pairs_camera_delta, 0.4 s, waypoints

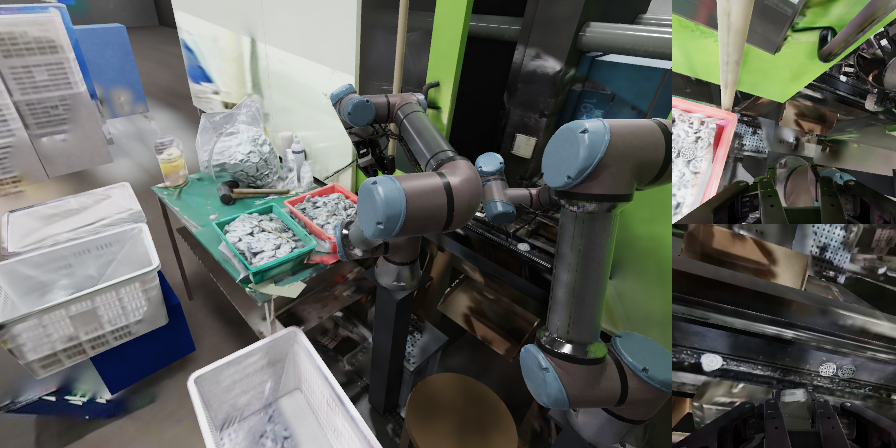R 526 -27 1285, 32 45 83, -81 -33 49, 29. L 157 -129 1170, 45 78 43, 67 1 -74, 38. Camera 823, 0 -83 -56

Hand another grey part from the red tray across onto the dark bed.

R: rotation rx=+0.1 ry=+0.0 rz=+0.0 grip=-12 | L: position x=-80 y=+75 z=+167 rotation rx=-0.5 ry=-33.4 rz=-2.3 grip=-1
